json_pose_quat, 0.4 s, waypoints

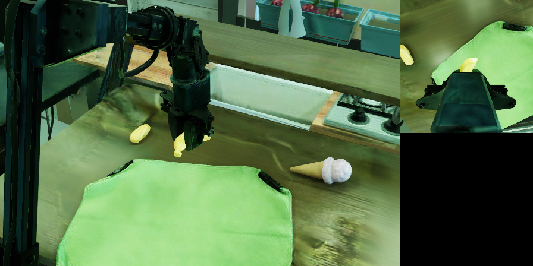R 357 36 76, 5 -1 -100, -28 -96 -1, 18. Camera -200 -296 515, 73 41 -55, 49 -87 0
{"arm": {"position": [0.357, 0.036, 0.076], "rotation": [0.000, -0.989, 0.143, -0.024], "gripper": 0.018}}

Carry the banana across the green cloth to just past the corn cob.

{"arm": {"position": [0.395, 0.194, 0.071], "rotation": [0.011, -0.991, 0.129, -0.025], "gripper": 0.000}}
